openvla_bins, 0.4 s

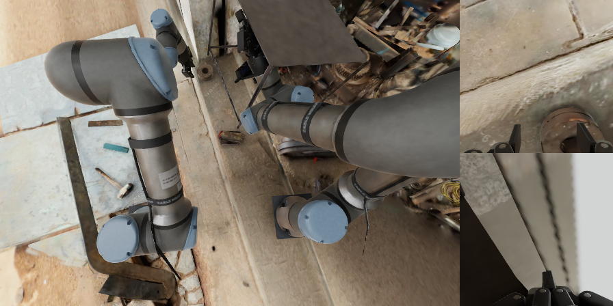R 29 -397 528, -51 -70 -51, -54 71 -44, 0. L -197 -430 963, 17 18 97, 2 -98 18, 59. Camera 1054, 4 -25 -97

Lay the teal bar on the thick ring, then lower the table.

128 128 128 128 128 128 1 29 168 151 117 132 134 173
